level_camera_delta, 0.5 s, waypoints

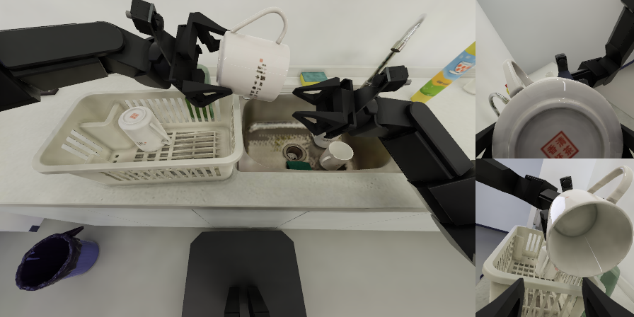R 120 199 241, -98 -20 3, 9 -30 95, 47. L -15 145 276, 96 -12 -24, -16 48 -87, 91. Base. Camera 413, 0 86 51, 100 0 0

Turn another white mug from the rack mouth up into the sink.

R491490499502499504501 L505500502500500496459 B500500500
